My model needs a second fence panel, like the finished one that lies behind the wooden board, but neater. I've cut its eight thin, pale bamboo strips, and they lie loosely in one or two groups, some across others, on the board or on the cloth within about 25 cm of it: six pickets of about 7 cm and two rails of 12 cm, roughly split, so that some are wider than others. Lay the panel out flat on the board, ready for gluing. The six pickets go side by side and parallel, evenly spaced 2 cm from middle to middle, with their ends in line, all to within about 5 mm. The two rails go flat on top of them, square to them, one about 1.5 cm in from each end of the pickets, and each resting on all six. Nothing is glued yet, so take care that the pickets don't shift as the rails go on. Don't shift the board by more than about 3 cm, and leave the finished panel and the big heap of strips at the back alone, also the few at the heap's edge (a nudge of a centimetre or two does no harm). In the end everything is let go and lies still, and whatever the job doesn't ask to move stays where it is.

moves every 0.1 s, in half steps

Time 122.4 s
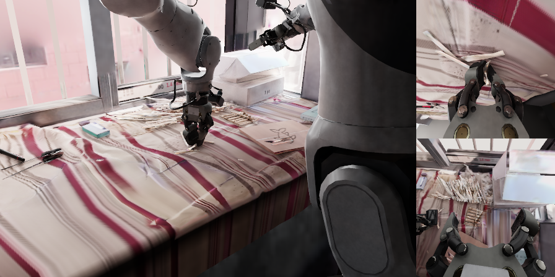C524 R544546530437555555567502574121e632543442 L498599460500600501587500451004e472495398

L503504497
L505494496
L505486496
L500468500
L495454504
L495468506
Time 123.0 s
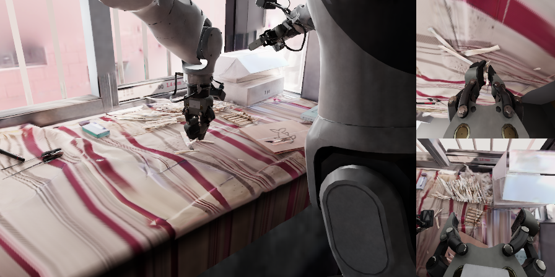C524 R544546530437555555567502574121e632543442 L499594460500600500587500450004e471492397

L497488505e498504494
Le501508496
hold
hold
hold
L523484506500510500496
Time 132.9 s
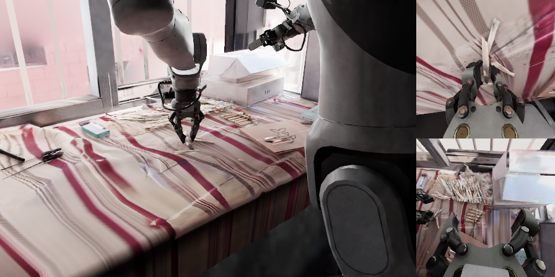C524 R544546530437555555567502574121e632543442 L491599466501600501596499530012e475502396

L498506499499500502483
L499502496498500501492
L497500497
L497500497
L497500497
L497492497
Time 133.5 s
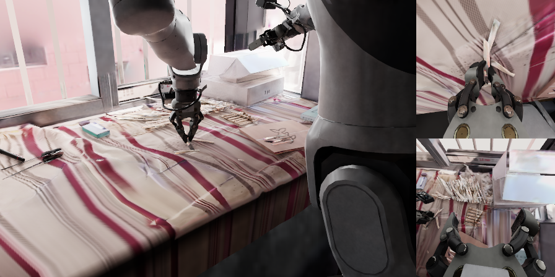C524 R544546530437555555567502574121e632543442 L491599466500600500596500530004e475502396

L497484497
L496468499
L496456499
L495468504
L495488504
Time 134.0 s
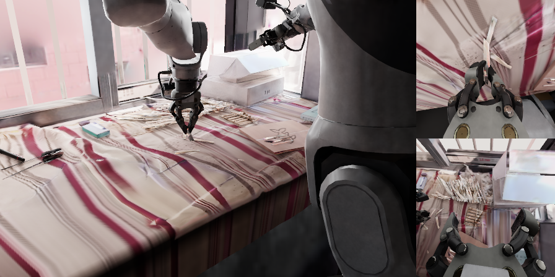C524 R544546530437555555567502574121e632543442 L491592466500600500596500529004e473499396

hold
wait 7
L523488514
L547478530
L552478532
L552490532502500499496
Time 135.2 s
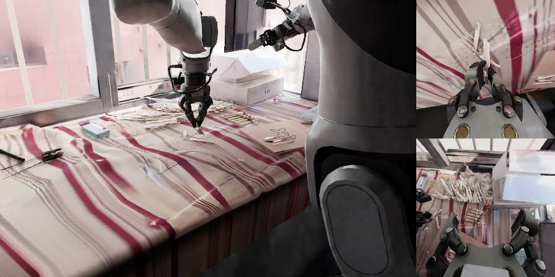C524 R544546530437555555567502574121e632543442 L497589470500600500595500530004e476499400

L557498535
L564500537502498499496
L537502520
L525516513
L521528513
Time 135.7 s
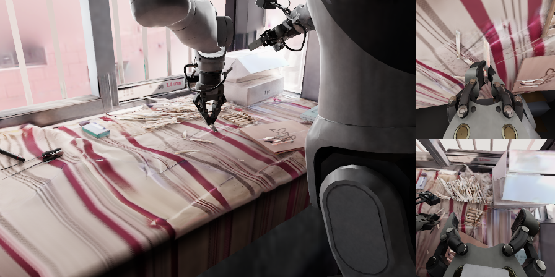C524 R544546530437555555567502574121e632543442 L507590477500600501595500532004e482500406

L526528511
L519524509
L515520508
L512516505
L509514501
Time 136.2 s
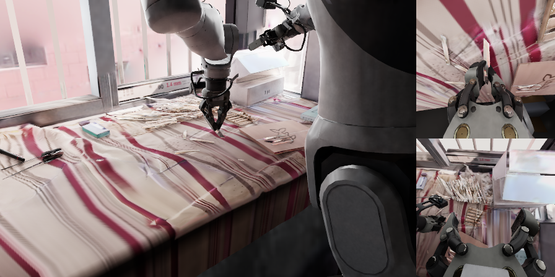C524 R544546530437555555567502574121e632543442 L511595479500600501595500532004e487503408

L504514501
L502516499
L502514499
L504512499
L504510499
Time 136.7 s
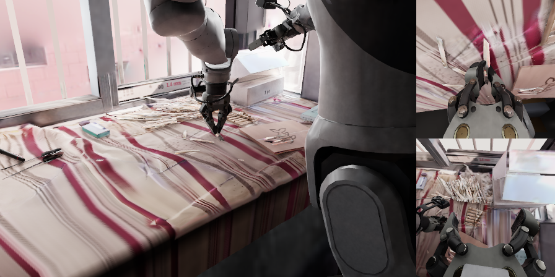C524 R544546530437555555567502574121e632543442 L511598479500600501595500532004e488504409

L502508499
L502504499
L502502501
L504502501
L504502501
hold
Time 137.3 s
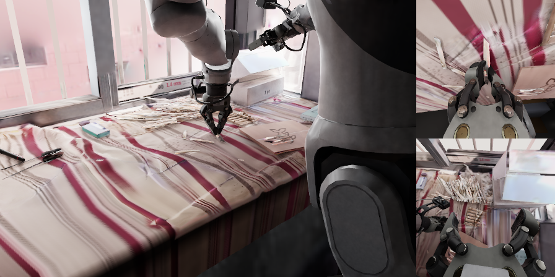C524 R544546530437555555567502574121e632543442 L511598479500600501595500532004e489505409

hold
hold
L500502500500498500514
L500502500500498500506
hold
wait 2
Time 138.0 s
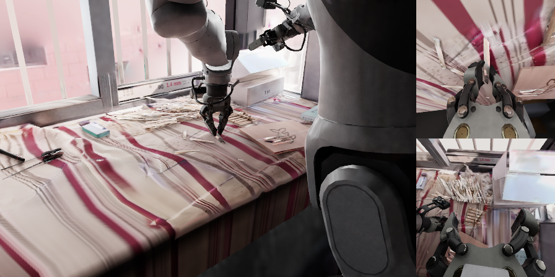C524 R544546530437555555567502574121e632543442 L511599478500600501595500532010e488504409

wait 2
L500486500
L500476500
L469454501500510500508
L438440502500520500508
L421460503501518502506
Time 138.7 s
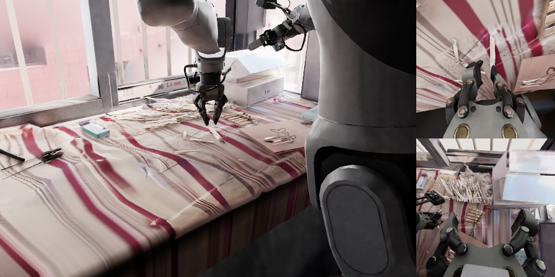C524 R544546530437555555567502574121e632543442 L507591479501600501597499525016e484500408

L429488501501514502500
L443502497499512502500
L460500498499506502500
L468500497498508501500
L470502497500510500500
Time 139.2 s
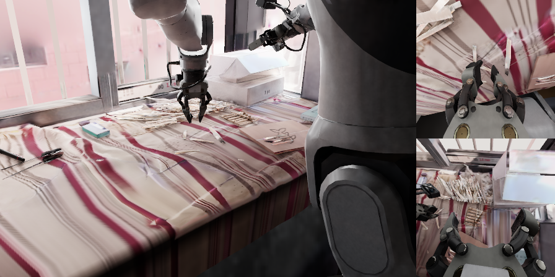C524 R544546530437555555567502574121e632543442 L495589479501600501599499513017e481497407

L468504497501508502500
L474504497499508502500
L479502498499506502500
L487500500
L490502501500506500500
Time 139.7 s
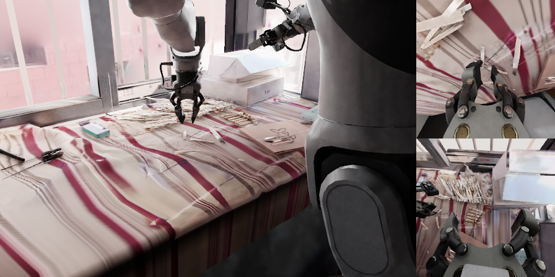C524 R544546530437555555567502574121e632543442 L491590479501600500600499508017e480497407

L487506500500510500500
L485508500501512502500
L489508499501512502500
L494504500
L496500499
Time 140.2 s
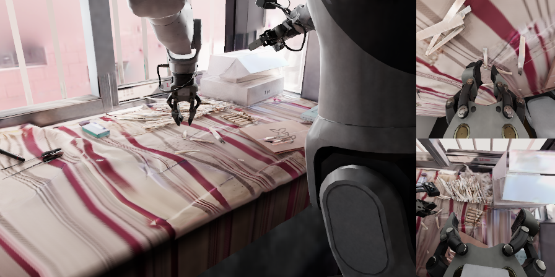C524 R544546530437555555567502574121e632543442 L489591479501600501600499500017e481497407

hold
hold
L496514499500498500500
L493528498
L496534495
L501530496
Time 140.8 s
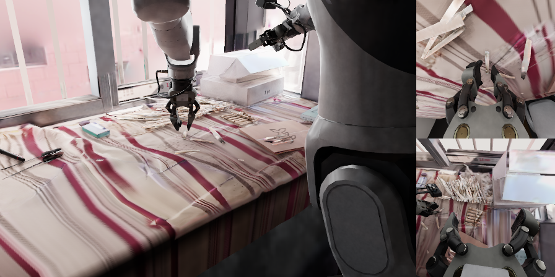C524 R544546530437555555567502574121e632543442 L488595479501600501600499501017e482498407

L501522498
L501516498
L499512498
L499510498
L499506498
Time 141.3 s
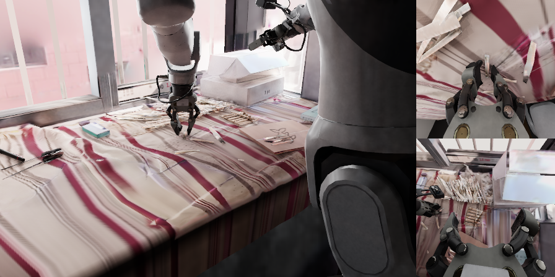C524 R544546530437555555567502574121e632543442 L488599479501600501600499501017e484500408

L499506498
L501506498498500501482
L501506498498498501482
L503504497500500500492
L503504497
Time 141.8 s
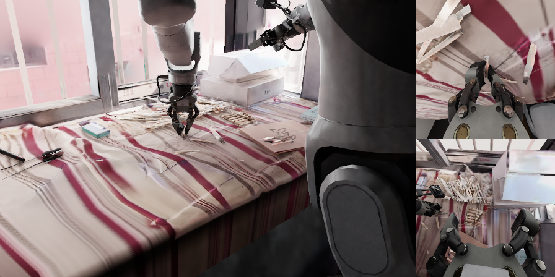C524 R544546530437555555567502574121e632543442 L488599479500600501600500501004e485500409

L501504496
L501504496
L501494496
L499486496
L498468499
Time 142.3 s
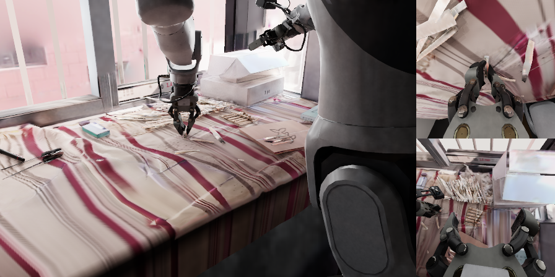C524 R544546530437555555567502574121e632543442 L489598478500600500600500501004e483500408

L494454502
L495466504
L493486504
L494496502
L496496501
L497496503
L497496503
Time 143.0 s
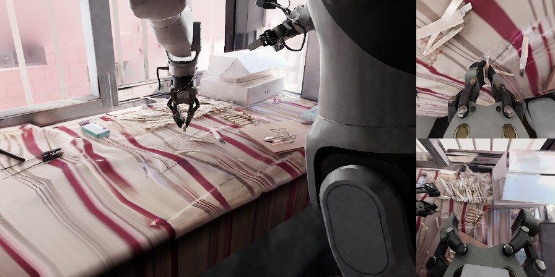C524 R544546530437555555567502574121e632543442 L488593478500600501600500501004e481497407

L497498503
hold
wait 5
L522486497500516500497
L544472495500532500497
L561480494500536500497
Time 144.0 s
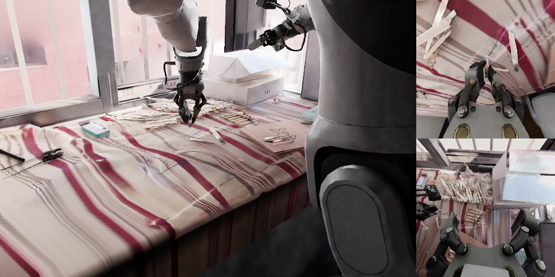C524 R544546530437555555567502574121e632543442 L494589478501600501599499487004e480496407

L565494493498534501497
L554502492498526501497
L557502495501526502497
L563502493501530502497
L561502494500526500497
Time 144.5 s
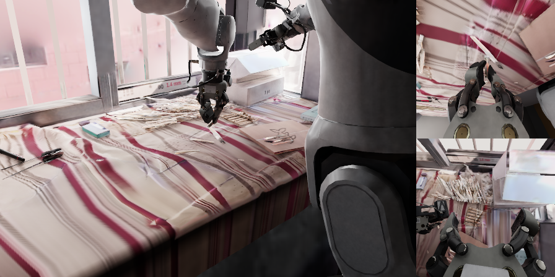C524 R544546530437555555567502574121e632543442 L510589477501600500593499462004e482495410

L557502495500524500497
L563502493501528502497
L559500494500526500497
L558500493500526500497
L561502494501530502497
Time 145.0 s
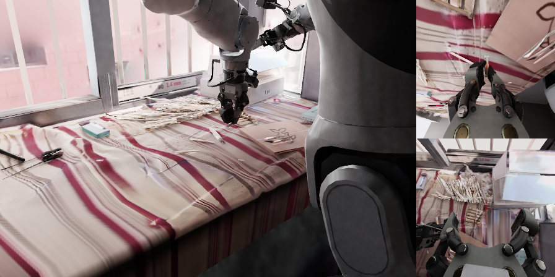C524 R544546530437555555567502574121e632543442 L525589476501600500582500442004e487495413

L558502493500526500497
L556502493500526500497
L563502493501530502497
L561502494500526500497
L553504494498526501497
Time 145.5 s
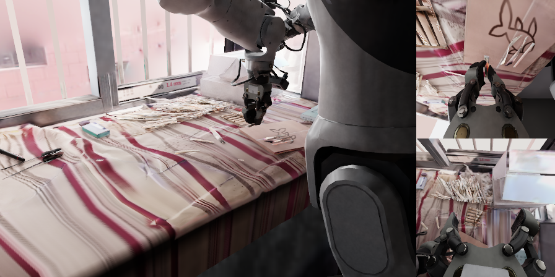C524 R544546530437555555567502574121e632543442 L540589474501600500565499424004e493496418

L546506494499528502497
L542504493501524502497
L530512495500522500497
L520520496500522500497
L516522497500518500497
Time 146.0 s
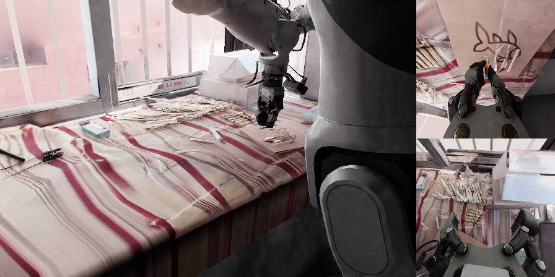C524 R544546530437555555567502574121e632543442 L548591474501600500548500412004e499496421

L513518496500514500497
L508510498500508500497
L503512497
L499514498
L499516496
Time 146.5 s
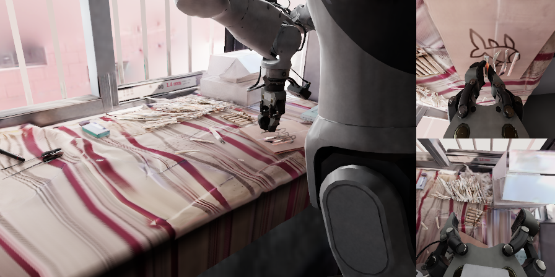C524 R544546530437555555567502574121e632543442 L550594473501600500544500410004e501497421

L499512498
L499512498
L501512498e506520492
L501510498e504518493
L501506498
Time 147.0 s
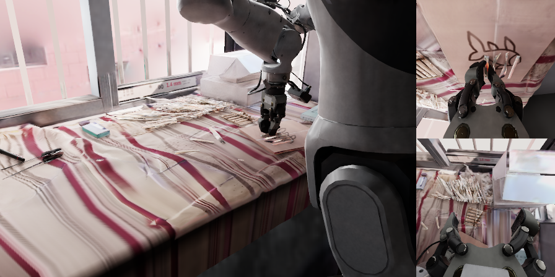C524 R544546530437555555567502574121e632543442 L550596473501600500543500410004e502500421

L498502499
hold
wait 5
L498500501501500502514
L498500501500500500507
hold
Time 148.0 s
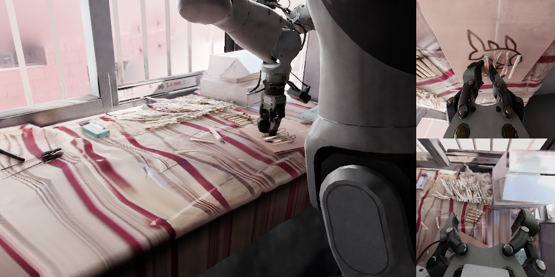C524 R544546530437555555567502574121e632543442 L550596473501600500543500410012e502500420

hold
hold
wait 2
L500488500
L500476500
L477464499501514502507
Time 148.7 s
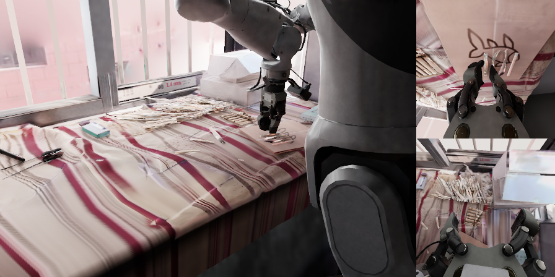C524 R544546530437555555567502574121e632543442 L550593473501600499541499409012e500498420

L451460496501526502507
L430476496502526501505
L424492496502522501500
L431500492501518502500
L431500494501518502500e463494476
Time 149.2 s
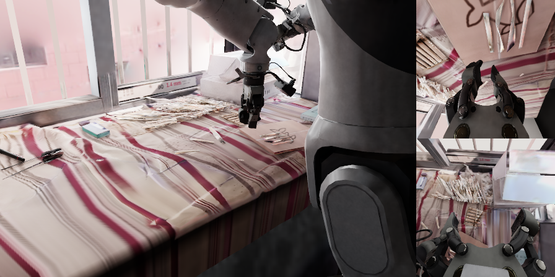C524 R544546530437555555567502574121e632543442 L534589471501600500521500402017e489492416

L429500493500522500500e463494474
L435500493500518500500
L433498493501518502500
L431500492501522502500
L431500492501518502500
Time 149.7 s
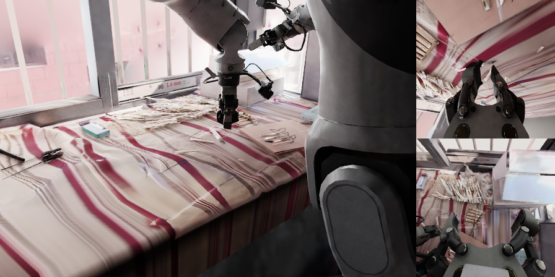C524 R544546530437555555567502574121e632543442 L517589469501600500502500400017e480489411

L439500494500518500500
L446500494500518500500e485464500
L452500494499516502500e492458507
L461498497500512506500
L475502499501512502500
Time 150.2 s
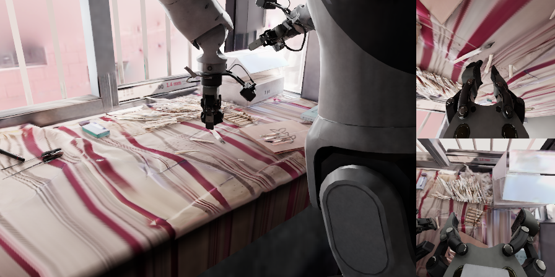C524 R544546530437555555567502574121e632543442 L506589468501600500488500401017e477483410

L476504497500514500500e501472510
L474504497501512502500e505464515
L475500499499514504500
L483502499499510502500
L487506500501512502500
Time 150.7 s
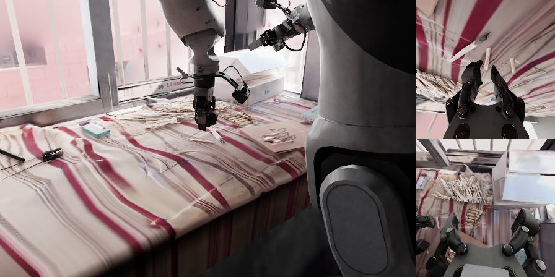C524 R544546530437555555567502574121e632543442 L502590467501600500477500403017e477478411

L489508499501518502500e515470523
L489508499501518502500e521464527
L483504499499516504500
L489504499499508502500
hold
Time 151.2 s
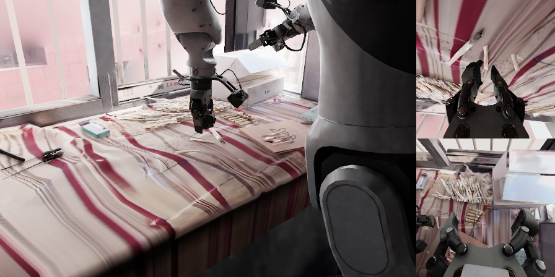C524 R544546530437555555567502574121e632543442 L500591467501600500467500406017e480475414

hold
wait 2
L501514502
L499528502
L500532500
L501528498e519506515
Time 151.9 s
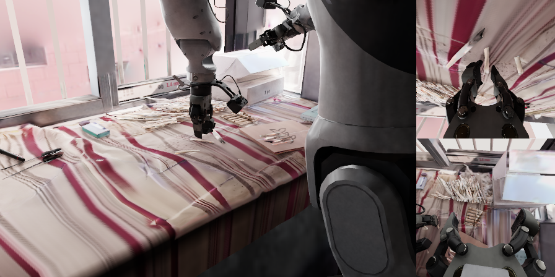C524 R544546530437555555567502574121e632543442 L500596468501600500467500406017e482477416

L502522499e520498517
L498514499
L496508501
L501508498
L501508498
